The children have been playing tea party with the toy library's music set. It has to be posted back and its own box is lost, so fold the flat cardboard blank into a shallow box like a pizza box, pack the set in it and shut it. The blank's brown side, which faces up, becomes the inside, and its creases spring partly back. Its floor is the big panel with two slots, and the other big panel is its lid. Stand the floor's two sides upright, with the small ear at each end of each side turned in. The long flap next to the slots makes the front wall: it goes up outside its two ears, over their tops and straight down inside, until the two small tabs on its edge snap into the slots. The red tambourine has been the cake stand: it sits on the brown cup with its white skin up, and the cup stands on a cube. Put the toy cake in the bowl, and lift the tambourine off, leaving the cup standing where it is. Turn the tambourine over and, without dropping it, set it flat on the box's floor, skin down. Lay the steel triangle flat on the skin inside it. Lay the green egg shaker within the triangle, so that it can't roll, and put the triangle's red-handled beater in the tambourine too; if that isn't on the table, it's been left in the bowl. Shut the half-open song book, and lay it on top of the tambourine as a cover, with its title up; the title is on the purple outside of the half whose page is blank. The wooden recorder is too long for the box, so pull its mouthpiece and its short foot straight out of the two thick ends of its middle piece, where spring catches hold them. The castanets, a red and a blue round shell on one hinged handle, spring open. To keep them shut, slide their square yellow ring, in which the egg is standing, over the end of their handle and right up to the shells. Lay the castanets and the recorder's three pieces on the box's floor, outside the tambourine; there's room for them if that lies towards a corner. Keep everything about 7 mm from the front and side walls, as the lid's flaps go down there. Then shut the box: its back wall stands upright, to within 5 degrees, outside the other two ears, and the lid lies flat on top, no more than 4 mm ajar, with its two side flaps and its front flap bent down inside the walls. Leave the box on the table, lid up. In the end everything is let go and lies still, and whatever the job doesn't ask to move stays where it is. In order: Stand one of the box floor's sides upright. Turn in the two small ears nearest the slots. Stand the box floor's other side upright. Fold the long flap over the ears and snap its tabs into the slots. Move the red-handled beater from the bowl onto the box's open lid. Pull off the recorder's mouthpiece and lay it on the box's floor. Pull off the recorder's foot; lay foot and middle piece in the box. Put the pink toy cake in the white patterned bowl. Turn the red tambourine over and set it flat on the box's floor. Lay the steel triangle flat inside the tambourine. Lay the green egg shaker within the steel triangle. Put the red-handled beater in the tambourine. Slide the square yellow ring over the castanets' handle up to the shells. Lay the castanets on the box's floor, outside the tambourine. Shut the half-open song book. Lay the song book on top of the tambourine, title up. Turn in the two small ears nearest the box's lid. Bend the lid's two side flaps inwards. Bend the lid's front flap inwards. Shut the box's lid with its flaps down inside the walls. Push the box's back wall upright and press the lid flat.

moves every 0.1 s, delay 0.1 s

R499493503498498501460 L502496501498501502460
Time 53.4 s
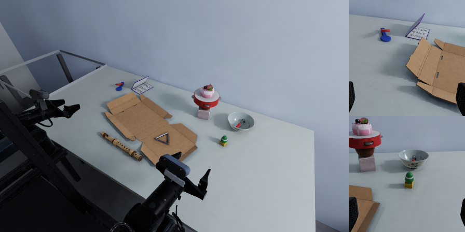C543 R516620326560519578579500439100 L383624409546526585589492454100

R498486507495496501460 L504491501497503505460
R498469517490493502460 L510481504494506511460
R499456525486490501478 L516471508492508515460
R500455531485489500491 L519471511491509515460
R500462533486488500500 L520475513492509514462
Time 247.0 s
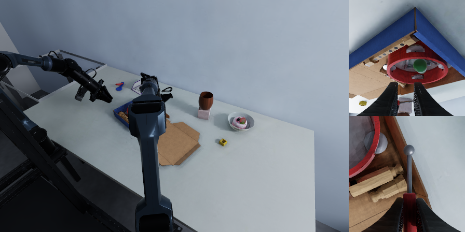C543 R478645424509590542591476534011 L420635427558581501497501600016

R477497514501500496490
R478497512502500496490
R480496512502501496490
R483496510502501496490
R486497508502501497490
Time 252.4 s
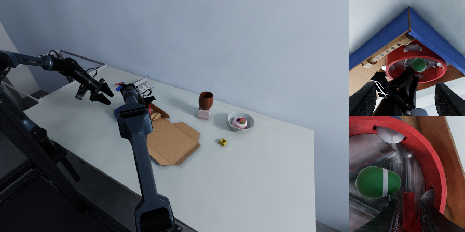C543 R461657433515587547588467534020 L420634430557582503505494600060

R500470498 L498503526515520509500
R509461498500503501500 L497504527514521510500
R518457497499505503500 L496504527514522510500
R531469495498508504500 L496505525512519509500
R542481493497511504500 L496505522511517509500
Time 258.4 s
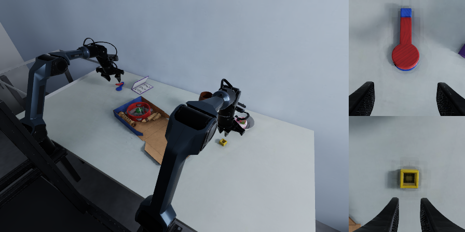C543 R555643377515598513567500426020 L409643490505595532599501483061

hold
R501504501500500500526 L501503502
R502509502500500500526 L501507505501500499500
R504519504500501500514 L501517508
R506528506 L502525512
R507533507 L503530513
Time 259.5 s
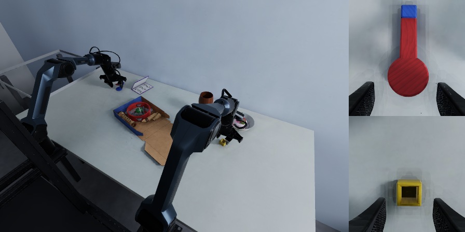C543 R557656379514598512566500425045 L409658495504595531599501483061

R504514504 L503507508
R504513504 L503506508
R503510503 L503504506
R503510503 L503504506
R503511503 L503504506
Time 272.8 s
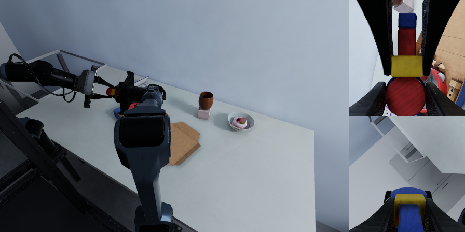C543 R441600396426534558480571432026 L437602398577554535480572434039

R493501506
R494500505 L501499498
R495499504 L502498498
R495499504 L502498498
R495499504 L502499497
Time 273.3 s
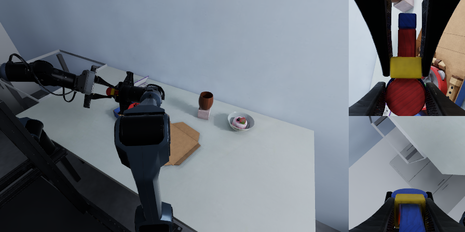C543 R440601397426534558480571432026 L436603399576554536480572434039

R495499504 L502499498
R500500500500500500490 L502498497
L502498497
L502498497
L502499497
R499500500500500500520 L502498497
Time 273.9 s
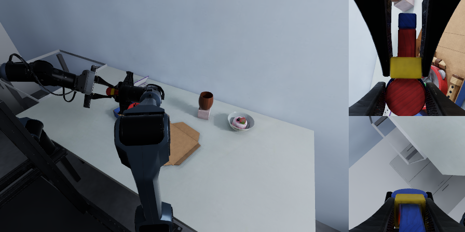C543 R440601397426534558480571433026 L436603399576554536480572434039

R499500500500500500520 L502498497
R499500500500500500514 L501499498
L496504504
R505498497 L495506505499498503490
R509496494 L496505504499498503490
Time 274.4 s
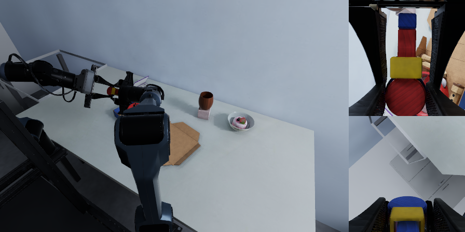C543 R440601397426534558479571432045 L438601397579551534481573434039

R518493487 L496505504499498502490
R526490480 L497505503499498502490
R533490476 L501507504496496502490
R536491474500501499500 L505510503493494503490
R527494480 L505510503494495503490
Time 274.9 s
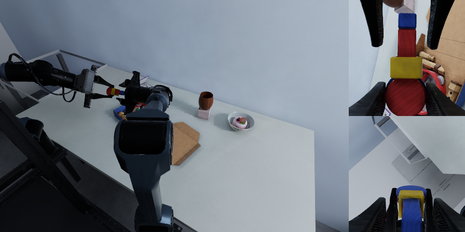C543 R450598391427533559478571433045 L438602398576554535483570430039

R528497480499503499500 L508512504492494503490
R532498479499505499500 L511514503490493503490
R534499478499506500500 L513514502488492503490
R535500476499507500500 L513516502487491503490
R535501474499507500500 L514518502486490503490
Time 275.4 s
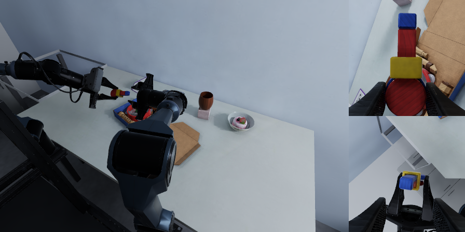C543 R463596384432533565473571435045 L441606400571561536489559420039

R531502476499507499500 L512517501488491503490
R524502479499505499500 L514520501486489504490
R519503482499504499500 L515522501484487504490
R511502487 L516526501483484504490
R505502491 L516528500483483504490
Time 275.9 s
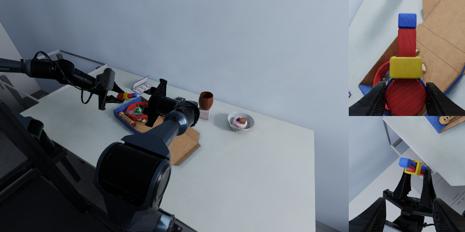C543 R474596378438533571467571438045 L446613402561571535502542409039

R500501494 L516529500483482505490
R500501495 L515529501484482505490
R500501495 L514530500485481505490
R500501495 L513531500486481506490
R499501496 L512532499487481506490
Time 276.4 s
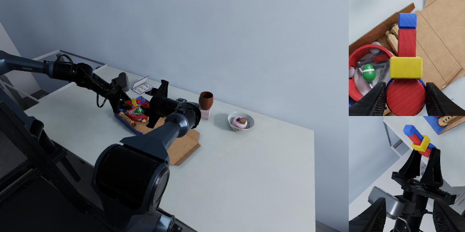C543 R474597377438534571467571438045 L452625403548582533526522406039

R500501498 L511533499488481506490
L510533499489480506490
L508531498490482506490
L505524498493486505490
L504520498495489504490
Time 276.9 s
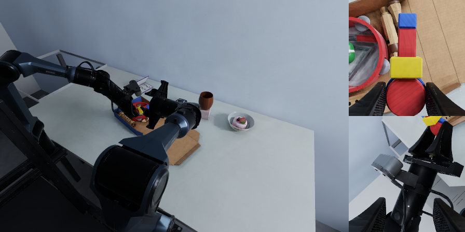C543 R474597376438534570468571437045 L456636404533589530550511414039

L503517498496491504490
L503516498497492504490
L502514498497494504490
L501513497498495503490
L501510497499497503490
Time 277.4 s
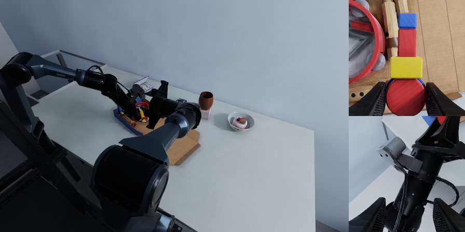C543 R474597376438534570468571437045 L457641404527592530560508420039

L501510497499496503490
L501511498498496503490
L501511498498496503490
L500508498499498502490
L499506498
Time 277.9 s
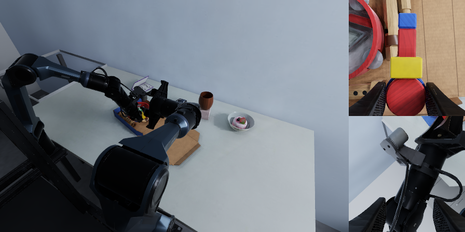C543 R474597376438534570468571437045 L458644404523593529564508424039

L499504498
L499504498
L499504498
L499504498
L499504497
L499503498
L499502498
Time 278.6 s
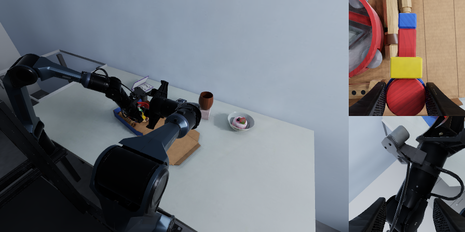C543 R474597376438534570468571437045 L458645403523593529564508424039

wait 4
L500503500
L500506500501501499490
L500514499
L501520499501502497490
L503515500501501497490
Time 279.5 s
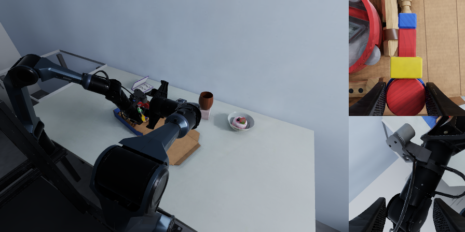C543 R474597376438534570468571437045 L457649403522593529564508424039

L504514500501501497490
L504513501
L504514500
L503513500
L503510500
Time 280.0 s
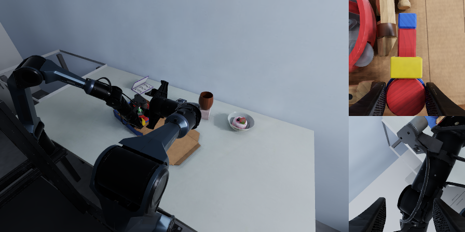C543 R474597376438534570468571437045 L457655403523593529564508424039

L504509501
L504508501
L503508500
L503506500
L503505500
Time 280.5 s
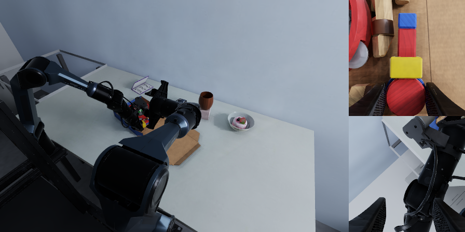C543 R474597376438534570468571437045 L457658403523593529564508424039

L503503500
L502501500
hold
hold
hold
